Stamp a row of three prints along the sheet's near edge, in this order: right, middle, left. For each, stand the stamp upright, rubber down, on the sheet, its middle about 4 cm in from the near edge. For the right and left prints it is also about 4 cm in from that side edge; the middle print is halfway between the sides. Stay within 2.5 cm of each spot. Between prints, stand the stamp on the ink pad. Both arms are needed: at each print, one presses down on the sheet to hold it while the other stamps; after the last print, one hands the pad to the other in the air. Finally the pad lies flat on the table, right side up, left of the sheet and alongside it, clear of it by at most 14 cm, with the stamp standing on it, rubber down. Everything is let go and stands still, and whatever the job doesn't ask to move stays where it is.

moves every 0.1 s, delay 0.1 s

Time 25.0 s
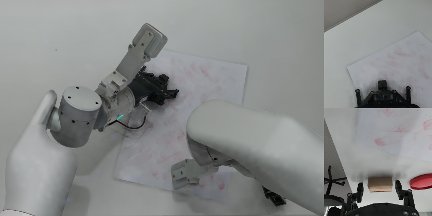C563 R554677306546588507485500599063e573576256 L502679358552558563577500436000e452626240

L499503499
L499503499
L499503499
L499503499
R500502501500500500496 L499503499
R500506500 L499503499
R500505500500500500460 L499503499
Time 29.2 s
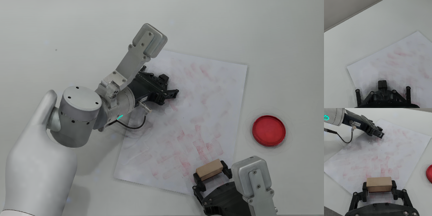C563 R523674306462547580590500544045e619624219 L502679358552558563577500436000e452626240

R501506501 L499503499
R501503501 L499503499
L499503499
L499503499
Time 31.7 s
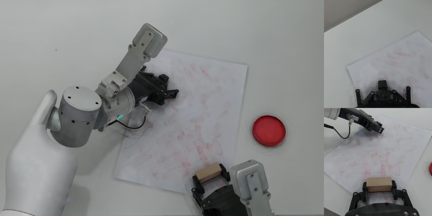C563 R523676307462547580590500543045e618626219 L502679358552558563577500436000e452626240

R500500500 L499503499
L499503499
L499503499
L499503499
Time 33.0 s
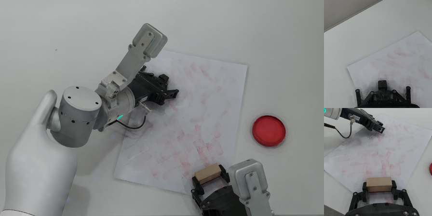C563 R524674307461549578590500544045e620623219 L502679358552558563577500436000e452626240

R542480532 L499503499
R550490537 L499503499
R558497540 L499503499
R557496540 L499503499
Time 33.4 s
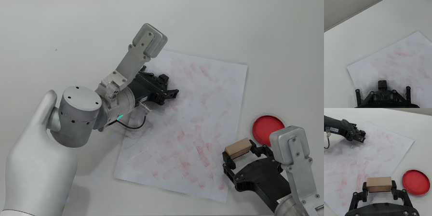C563 R541670319461548578590501544045e626617217 L502679358552558563577500436000e452626240

R543504531e504498496 L499503499
R530512522e498505498 L499503499
R512516508 L499503499
R504512503 L499503499
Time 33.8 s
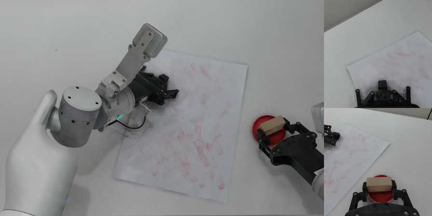C563 R554673329462548580590500543045e627616217 L502679358552558563577500436000e452626240

R498506501 L499503499
R499503500 L499503499
R500502500 L499503499
R500502500 L499503499
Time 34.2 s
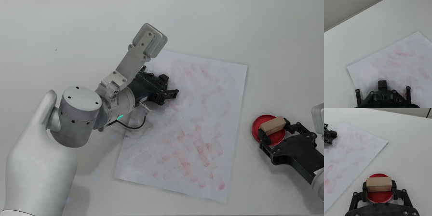C563 R554674329462547580590500543045e627616217 L502679358552558563577500436000e452626240

R500502500 L499503499
R500502499 L499503499
R500502499 L499503499
L499503499
L499503499
L499503499
L499503499
L499503499
L499503499
L499503499
L499503499
R500495500 L499503499
R500488500 L499503499
R484483494 L499503499
R467478490 L499503499
R447481484503499502490 L499503499
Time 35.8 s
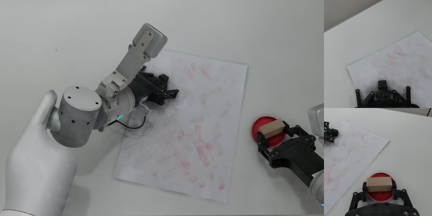C563 R548672325463549579591499543045e626617217 L502679358552558563577500436000e452626240

R440487481502499502490 L499503499
R436494476 L499503499
R437493477e470527509 L499503499
R437495478e466529508 L499503499
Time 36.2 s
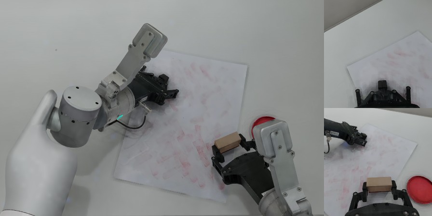C563 R525670316463548579590498543045e617625221 L502679358552558563577500436000e452626240

R438496478 L499503499
R457506485 L499503499
R475518492 L499503499
R494518500 L499503499
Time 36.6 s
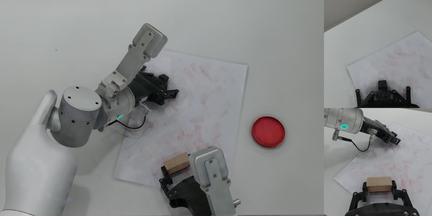C563 R508675309462548579590499543045e607633223 L502679358552558563577500436000e452626240

R497510501 L499503499
R500503502 L499503499
R501502501 L499503499
R501502501 L499503499
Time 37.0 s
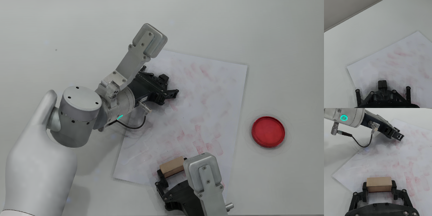C563 R507676309462546580590500543045e605634222 L502679358552558563577500436000e452626240

R501502501 L499503499
R501502501 L499503499
R501502501 L499503499
R501502501 L499503499
R502502501 L499503499
R502495500 L499503499
R501488500 L499503499
R515479507 L499503499
R528470515 L499503499
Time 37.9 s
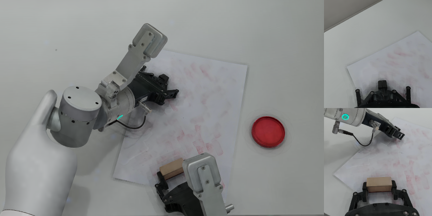C563 R508675308461549578590500544045e608632222 L502679358552558563577500436000e452626240

R547475525503501501490 L499503499
R555485527503501501490 L499503499
R564493529 L499503499
R563492530 L499503499
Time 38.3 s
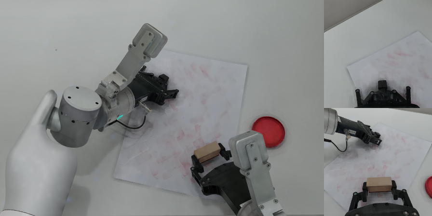C563 R528671317461548579590500545045e618625219 L502679358552558563577500436000e452626240

R564492530e522483486 L499503499
R563491530e518486487 L499503499
R547501522 L499503499
R532509516 L499503499
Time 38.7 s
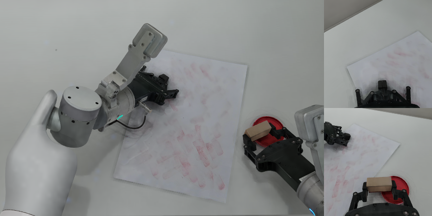C563 R550671327462547579590500543045e626620215 L502679358552558563577500436000e452626240

R513510508 L499503499
R506508505 L499503499
R500502502 L499503499
L499503499
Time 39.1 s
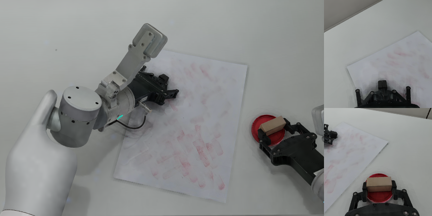C563 R554674329462546580590500543045e626620215 L502679358552558563577500436000e452626240

L499503499
L499503499
L499503499
L499503499
L499503499
L499503499
R500495500 L499503499
R500489500 L499503499
R483483496 L499503499
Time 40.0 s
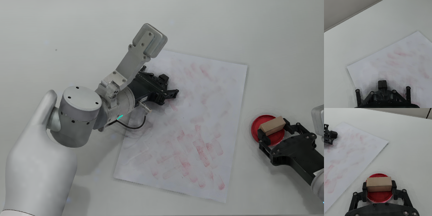C563 R553674328462547579590500543045e625620215 L502679358552558563577500436000e452626240

R466478495501499500490 L499503499
R444480491502496502490 L499503499
R438487490502496502490 L499503499
R434493487501495501490 L499503499
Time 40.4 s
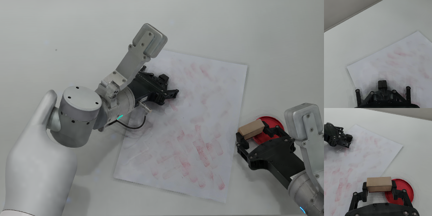C563 R536671324460548578589499545045e621623218 L502679358552558563577500436000e452626240

R434491488501495501490 L499503499
R434491488502496502490e465522513 L499503499
R434491488502496502490e462523511 L499503499
R436495487500496502490 L499503499
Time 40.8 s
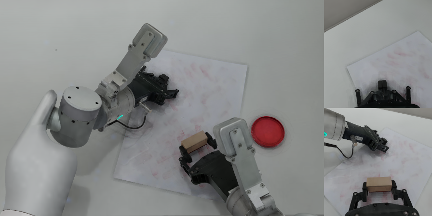C563 R510670317455547576586499551045e608631223 L502679358552558563577500436000e452626240

R438495488501497501490 L499503499
R456506493 L499503499
R475517497 L499503499
R493518502 L499503499
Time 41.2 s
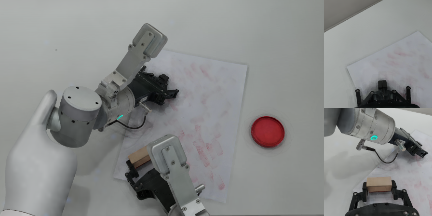C563 R492674313453547575585499553045e596636226 L502679358552558563577500436000e452626240

R497510501 L499503499
R500504502 L499503499
R501503501 L499503499
R502502501 L499503499
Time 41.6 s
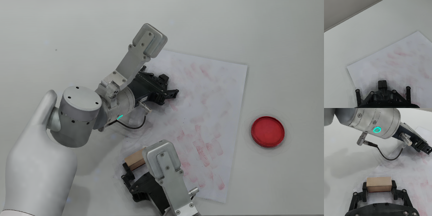C563 R491676313453546575585500553045e594637226 L502679358552558563577500436000e452626240

R502502500 L499503499
R501502500 L499503499
R501502500 L499503499
R502502500 L499503499
R502502500 L499503499
R501501500499499500515 L499503499
R501501500499499500515 L499503499
R506489495499500500524 L499503499
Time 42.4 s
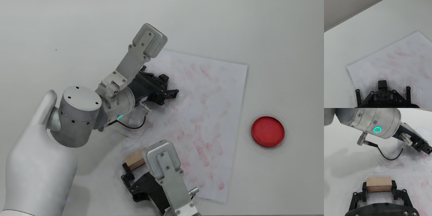C563 R491678312452547574584500554055e595637226 L502679358552558563577500436000e452626240

R509472491501501500515 L499503499
R528469499501497501508 L499503499
R545475507501493501500 L499503499
R562483520501492499500 L499503499
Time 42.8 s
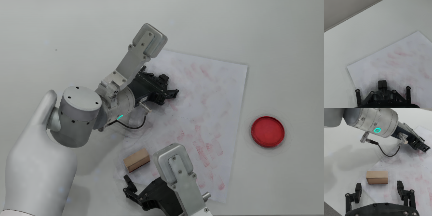C563 R501671309448548571581501559069e605632224 L502679358552558563577500436000e452626240

R561488522500489499500 L499503499
R564491526501487498500 L499503499
R564492528501486498500 L499503499
R565494527501487497500e520476497 L499503499
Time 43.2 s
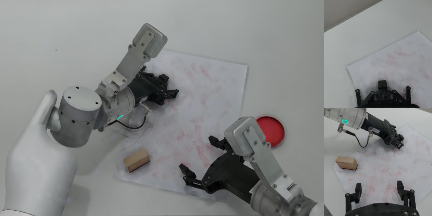C563 R523670316435551556566501575069e620620222 L502679358552558563577500436000e452626240

R564495525500487497500e512481501 L499503499
R563498523500488499500 L499503499
R564501523501489499500 L499503499
R553504517501493498500 L499503499
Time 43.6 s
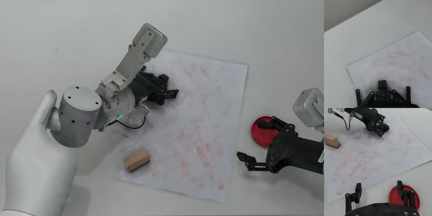C563 R548672323426554541549501587069e624613223 L502679358552558563577500436000e452626240

R540501515501496499500 L499503499
R518497509 L499503499
R506495507 L499503499
R498493503 L499503499
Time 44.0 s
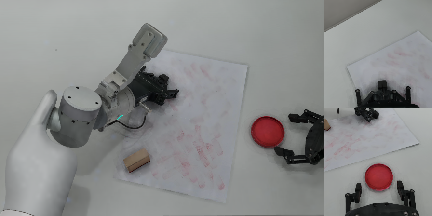C563 R558674326426555538546501589069e623612226 L502679358552558563577500436000e452626240

R498494503 L499503499
R499494503 L499503499
R499494503 L499503499
R499494503 L499503499
R499494503 L499503499
R499494503 L499503499
R499494503 L499503499
R499494503 L499503499
R499495502 L499503499
R499496502 L499503499
R499497501 L499503499
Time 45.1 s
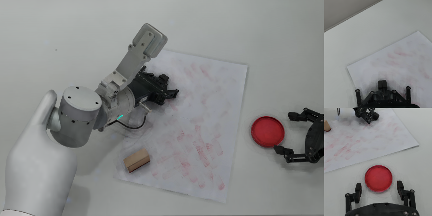C563 R558673326425554538546500589069e623612226 L502679358552558563577500436000e452626240

R499497501 L499503499
R499497501 L499503499
R500498501 L499503499
R500498501 L499503499
L499503499
L499503499
L499503499
R494506504 L499503499
R487514507 L499503499
R487516505 L499503499
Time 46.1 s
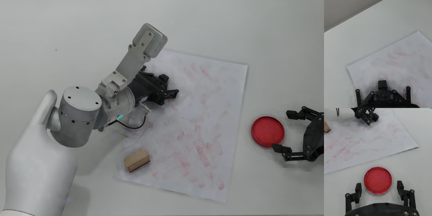C563 R556675328425553539546500589069e622613227 L502679358552558563577500436000e452626240

R493515502 L499503499
R499510500 L499503499
R499505499 L499503499
R500502499 L499503499
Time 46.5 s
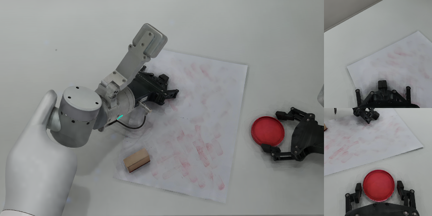C563 R554678329425553539546500589069e619615229 L502679358552558563577500436000e452626240

R500502499 L499503499
R500502499 L499503499
R500502499 L499503499
R500502499 L499503499
R500502499 L499503499
L499503499
L499503499
L499503499
L499503499
R500501500 L499503499
L499503499
R500501500500500500460 L499503499
R500501500500500500460 L499503499
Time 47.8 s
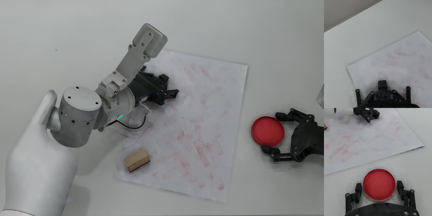C563 R554678329425554539546500589061e619615229 L502679358552558563577500436000e452626240

R500500500500500500460 L499503499
R501500500500500500460 L499503499
R501500500500500500460 L499503499
L499503499
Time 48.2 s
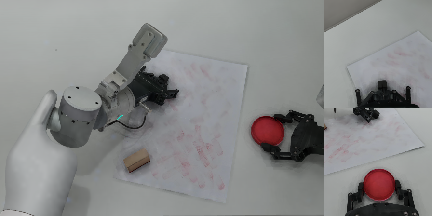C563 R554678329425554539546500589061e619614229 L502679358552558563577500436000e451626240

L499503499
L499503499
L499503499
L499503499
L499503499
L499503499
L499503499
R500495500 L499496499
R500490500 L499489499
R495478497501496500490 L499473496500508499540
R489468495501492500490 L501457494501516498540
R480467491501489500490 L497459478503519499540
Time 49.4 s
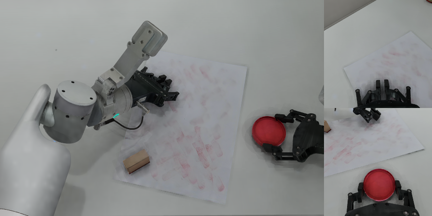C563 R552672327423554534541501591061e620612229 L502672354559560555569498428028e446625239

R473471487501488500490 L499471460503521499540
R467481482501488500490 L498488447502522499530
R464487480501488500490 L499491445502523498517
R462493477501488501490 L499494444501523498505
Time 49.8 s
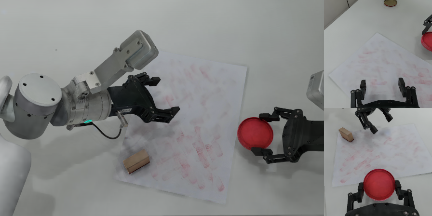C563 R541665319419555521526500597061e619610231 L502665334575557534543499410069e435624235

R462493478501488501490 L499493445502523499500
R462494477500487500490 L502493445502523499500
R461493478501487500490 L504493445501522498500
R467494481501490501490 L513494463501518498500
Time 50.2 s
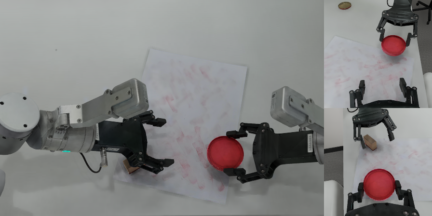C563 R527663310417555507509500600061e616610234 L503663310583556508511499401069e427624231

R473495484500491501490 L521495482501514499500e504488513
R485496492500495500490 L517494495502507499500e504488512
R493496499 L505495502
R499497501 L500496502
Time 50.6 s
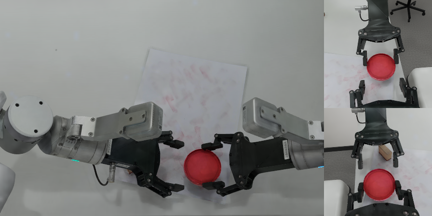C563 R520663306416554501501501600061e614610236 L509663305583555499499499400069e427622232

R499498500 L501495502
R499498500e500504498 L501495502
R499498500 L501495502
R497497500 L501495502
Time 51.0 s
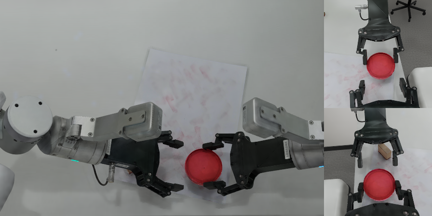C563 R521663306416555501502500600061e614611236 L509663305583555499499499400069e427622232

R497497500 L501495502
R497497500 L501497501
R498497500 L501498501
R498497500
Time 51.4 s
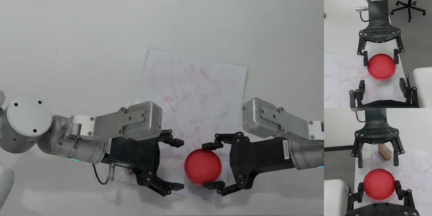C563 R521663306416555501501501600061e614611236 L509663305583555499499500400069e427622232

R498497500
R498497500
R498497500
R499498501
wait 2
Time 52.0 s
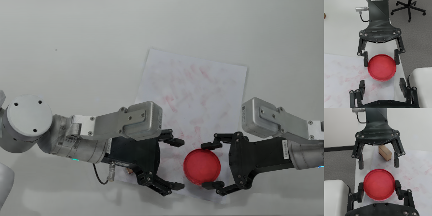C563 R520662306416554501501500600061e614611236 L509662305584555499499500400069e427622232

hold
L506501499
L513503498
L517503496
L517505495e503496505
L511504497e500493505
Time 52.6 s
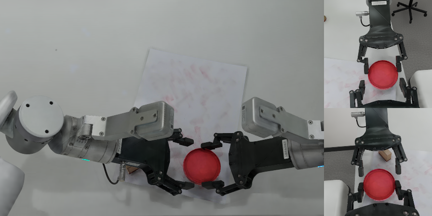C563 R520662306416554501501500600061e614611236 L515663305584554500500500400069e428622233

L504502498
L500501500500501501460
L499501499499501500460
L499501499499500500460
